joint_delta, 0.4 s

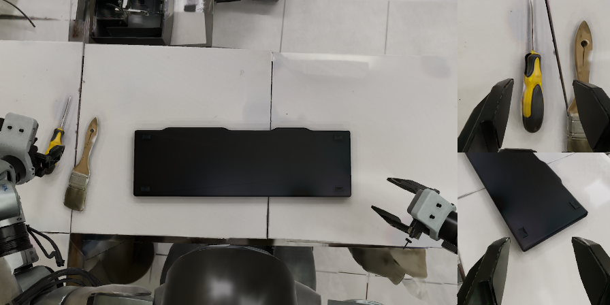R joints 17 -54 -16 9 29 -18 75, 161 -257 113, 40 72 -57, 87 -50 -1, 50. L joints -6 61 19 12 -17 49 -52, 231 368 66, 47 -15 -87, -24 -97 4, 51. Camera 164 13 878, 8 1 -100, 4 -100 -1

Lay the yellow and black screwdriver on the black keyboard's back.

R506495500502503497492499 L505506501512506509509499
